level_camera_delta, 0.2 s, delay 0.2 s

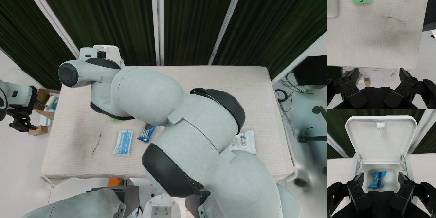R -270 692 492, 3 79 62, 100 0 -6, 72. L -491 639 236, 0 100 0, 5 0 -100, 85. Camera 870, 0 92 39, 100 0 0

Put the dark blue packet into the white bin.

R540453450476508501501 L500500500500500500499
